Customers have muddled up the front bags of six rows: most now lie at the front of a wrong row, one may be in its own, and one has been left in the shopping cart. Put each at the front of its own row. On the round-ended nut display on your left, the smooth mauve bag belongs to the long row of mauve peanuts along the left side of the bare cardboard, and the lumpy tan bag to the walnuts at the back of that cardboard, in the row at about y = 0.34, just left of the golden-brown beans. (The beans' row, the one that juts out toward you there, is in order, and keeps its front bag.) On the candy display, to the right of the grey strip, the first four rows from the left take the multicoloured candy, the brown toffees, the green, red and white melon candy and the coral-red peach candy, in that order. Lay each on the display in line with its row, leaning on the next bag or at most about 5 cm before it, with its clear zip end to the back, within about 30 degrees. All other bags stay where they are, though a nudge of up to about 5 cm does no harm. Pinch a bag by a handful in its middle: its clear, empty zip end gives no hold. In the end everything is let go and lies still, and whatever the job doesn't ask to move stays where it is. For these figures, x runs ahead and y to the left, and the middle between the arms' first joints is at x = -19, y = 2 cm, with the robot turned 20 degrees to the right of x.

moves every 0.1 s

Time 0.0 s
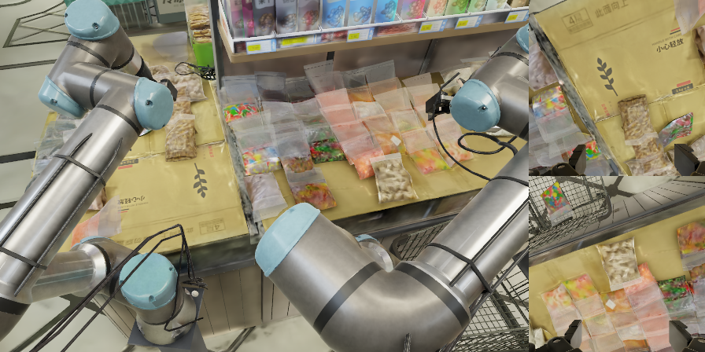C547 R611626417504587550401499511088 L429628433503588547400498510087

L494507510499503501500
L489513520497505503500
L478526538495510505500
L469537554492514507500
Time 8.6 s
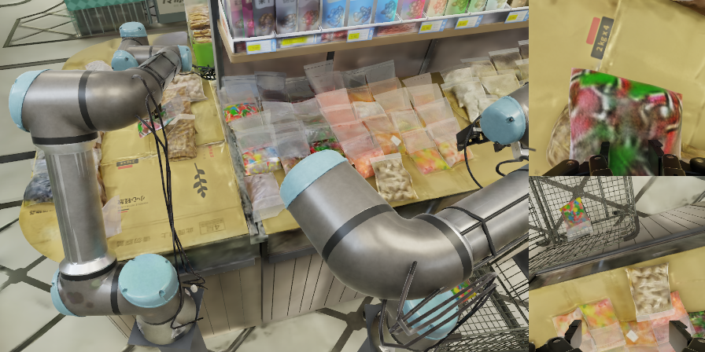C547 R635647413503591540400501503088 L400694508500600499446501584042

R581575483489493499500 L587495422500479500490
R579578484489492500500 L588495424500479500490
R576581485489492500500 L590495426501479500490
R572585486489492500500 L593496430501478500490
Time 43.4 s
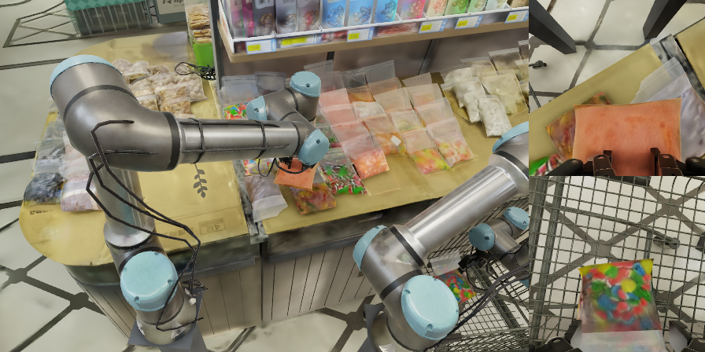C547 R695797406492600495406491468088 L528691435500600500403500524036

L614500524500480500490
L614500524500480500490
L614500524500480500490
L614500524500480500490
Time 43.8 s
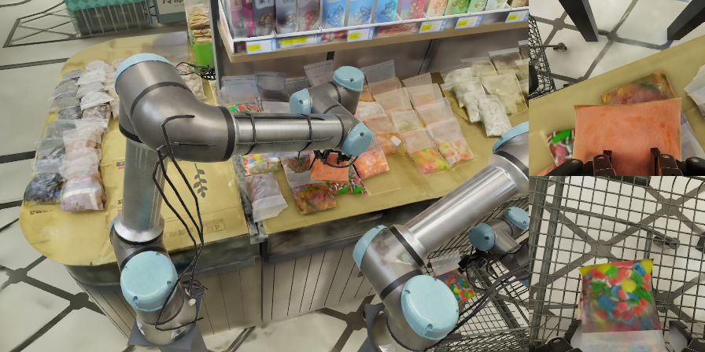C547 R695797406492600495406491468088 L556691441500600500400500508036

L614500525500480500490
L614500525500480500490
L612508524500479500490
L610517523500477500490
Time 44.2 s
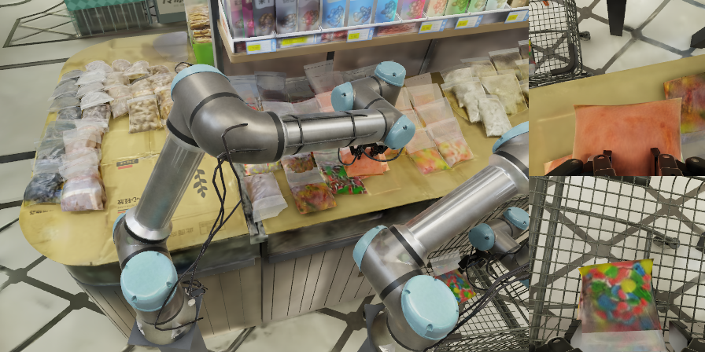C547 R695797406492600495406491468088 L583691447500600500400500491036

L592539519500477500490
L574559515500476500490
L549564510500481500490
L530564506500486500490
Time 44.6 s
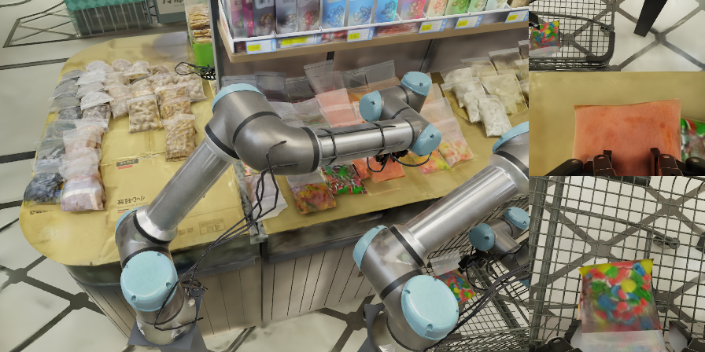C547 R695797406492600495406491468088 L602703451500600499404499473036

L517556503500491500490
L509549501500495500490
L504535500
L502523499
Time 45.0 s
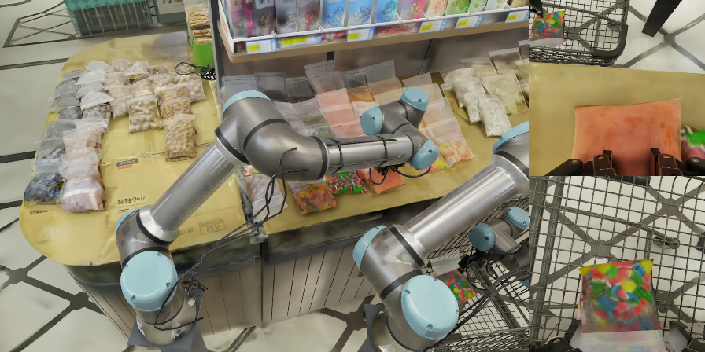C547 R695797406492600495406491468088 L605714451500600499406500467036

L501513499
L501507499
L501504499
L500503500
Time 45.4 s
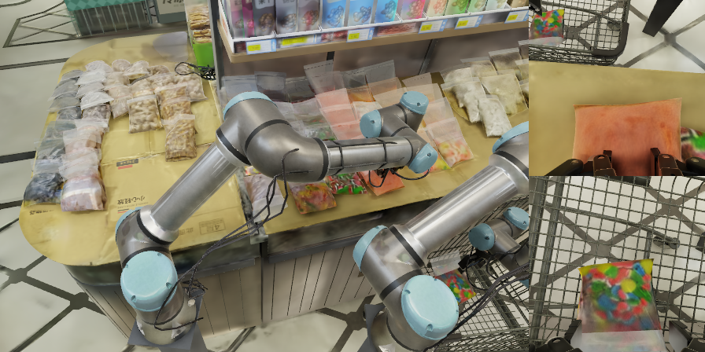C547 R695797406492600495406491468088 L605716451500600499406499467036

L500502500
hold
hold
hold
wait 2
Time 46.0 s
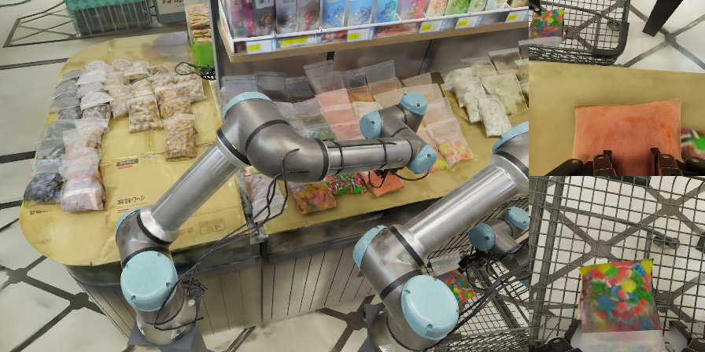C547 R695797406492600495406491468088 L605717451500600499406499467036

L500498500500500500540
L500497500500500500540
L500487500500500500540
L500477500500500500540
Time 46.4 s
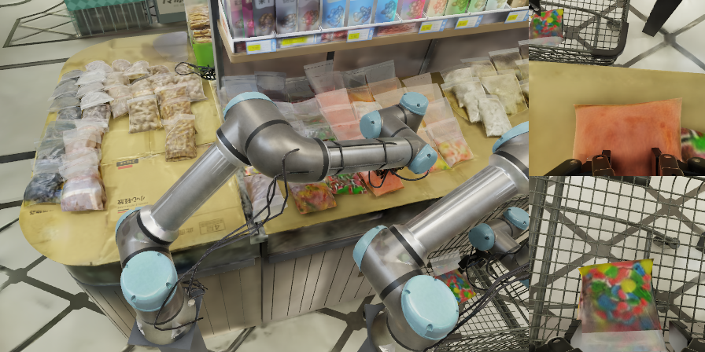C547 R695797406492600495406491468088 L605717451499600499406499467045

L499459500500490499540
L498444500501481499535
L489438499501465499520
L480437499501453500511
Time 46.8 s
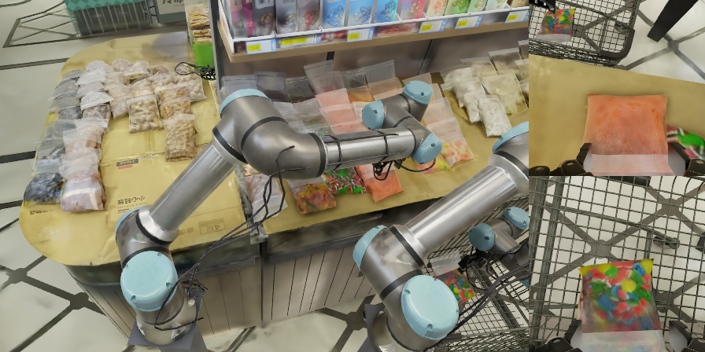C547 R695797406492600495406491468088 L604706451500600499411500454080

L464447498500444500510
L451457497500438500500
L435472495500435500500
L424482494500434500500
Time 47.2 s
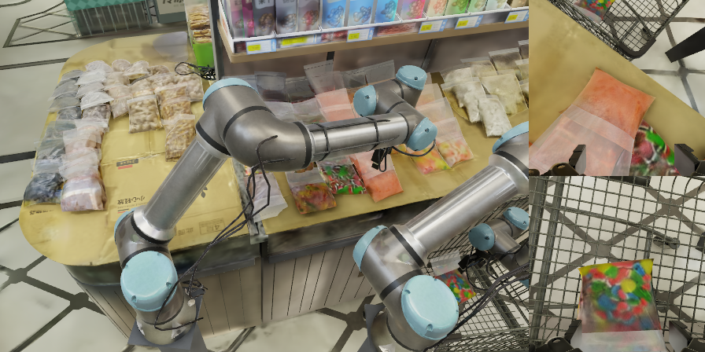C547 R695797406492600495406491468088 L594695450500600500444499417087

L417490493500433500500
L412494493500433500500
L410497492500433500500
L409498492500433500500
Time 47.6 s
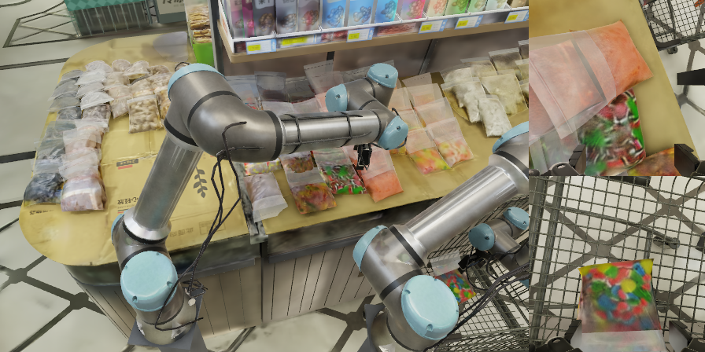C547 R695797406492600495406491468088 L573694449500600499496499400087

L409498492501433500500
L409499492501433500500
L409499492501433500500
L408499492501433500500
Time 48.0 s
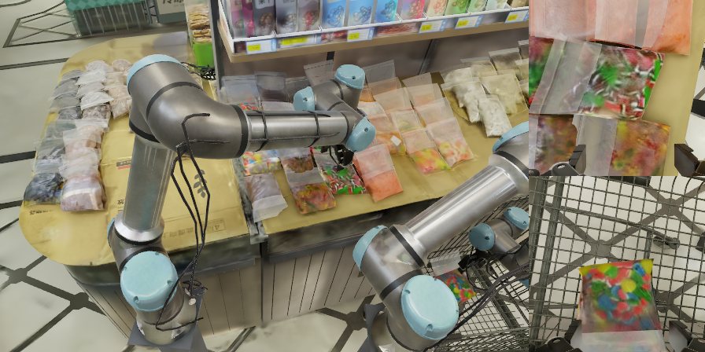C547 R695797406492600495406491468088 L552694447500600500550500413087

L408499492500433500500
L408499492500433500500
L409499492500433500500
L409499492500433500500
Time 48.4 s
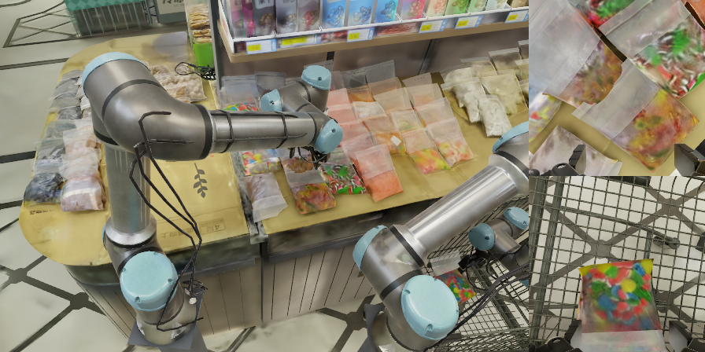C547 R695797406492600495406491468088 L530694446499600500588500453087

L410499492501433500500
L410499492501433500500
L420499493501441500500
L430499494501449500500
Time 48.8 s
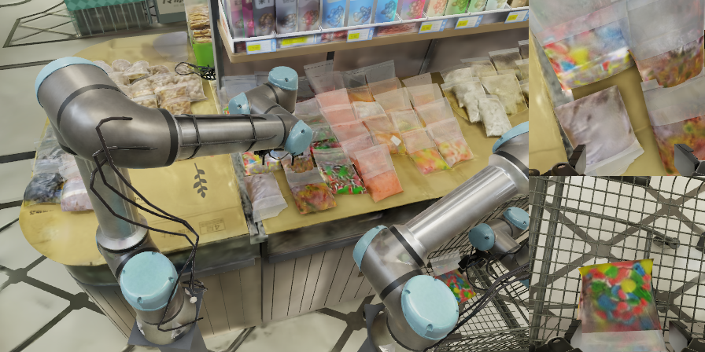C547 R695797406492600495406491468088 L509694444499600500600501505087

L451500496500464500500
L469500497500477499500
L483499499500488499500
L492499499500494499500
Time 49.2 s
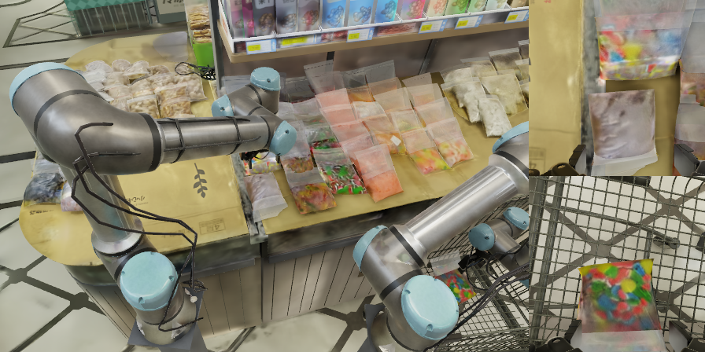C547 R695797406492600495406491468088 L500694443500600500596500528087

L496499500
L498499500
hold
hold
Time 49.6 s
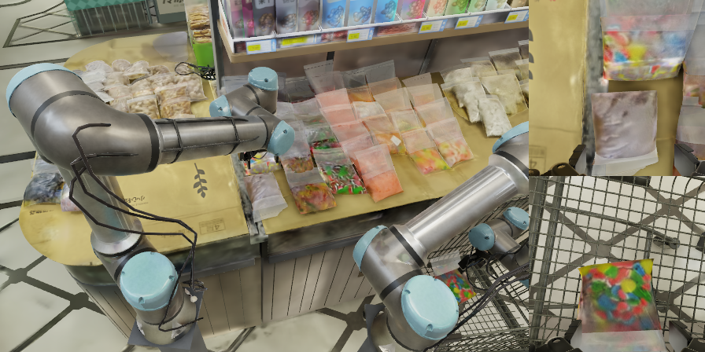C547 R695797406492600495406491468088 L499694443500600500595500530087

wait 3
R500511499499499499500 L501516501
R499522497499497499500 L502532501500499501500
R499541495498494499500 L502551501
R498556493497492500500 L502565501
R497560492497492500500 L502567500
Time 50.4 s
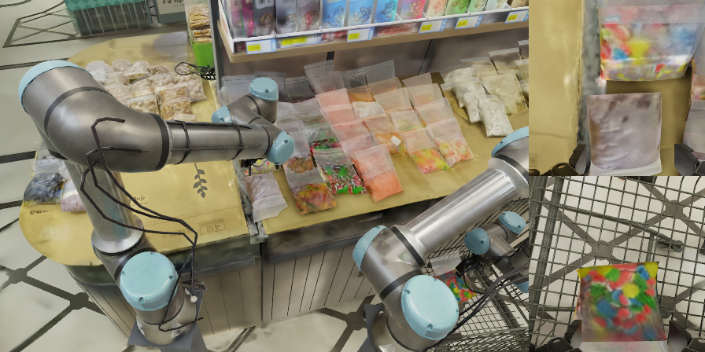C547 R695805405493599493407491465088 L499703444500600500595500531087

R497559492498493500500 L501565500
R497553493499496500500 L501552500
R496548494 L500539499
R497539495 L500526499500499500460
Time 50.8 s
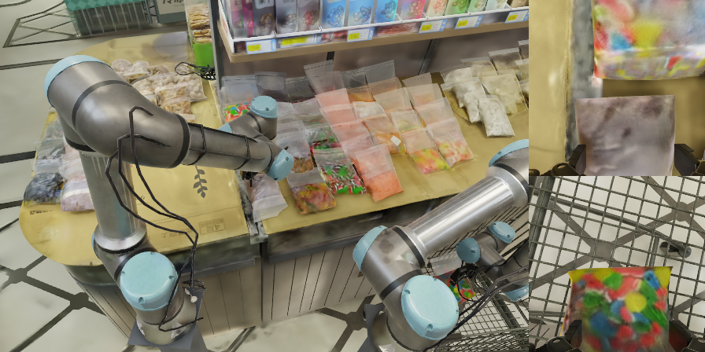C547 R694818403493599491408490461088 L500716444500600500595500531087

R498530496 L500516499500499500460
R499521498500499500460 L500510499500499500460
R500514499500499500460 L500506500
R500508499500500500460 L500504500500500500460
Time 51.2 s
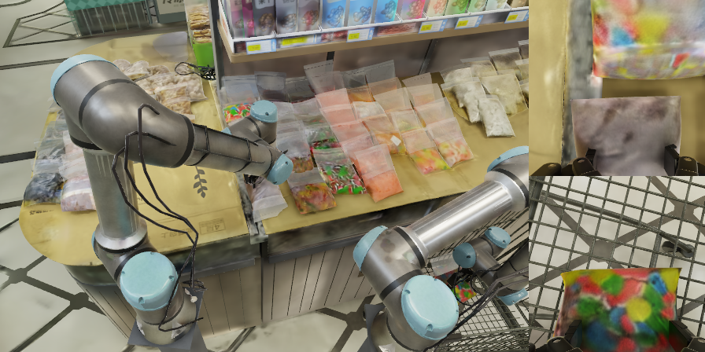C547 R694823403493599491409490461083 L499719444500600500595500532057

R500505499 L500502500500500500460
R500502499499500500460 L500502500500500500460
R500501499499500500460 L500501499500500500460
R499501499499500500460 L500493499500500500460
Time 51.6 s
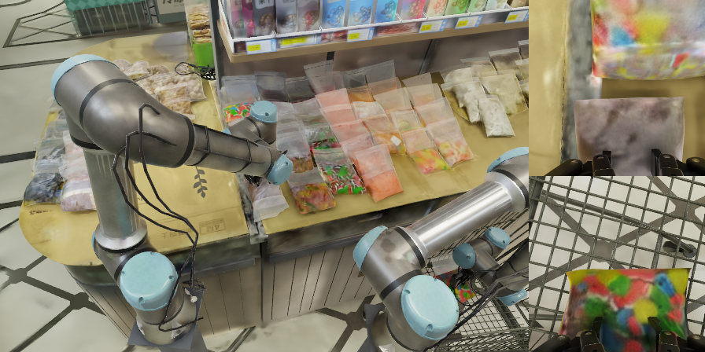C547 R694824403493599491409491461047 L500719444500600500595500532037

R499501499499500500460 L499482499500500500463
R499493499500500500460 L499471499500500500463
R499485499500500500460 L500460499500500500463
R499473499500500500460 L500445500
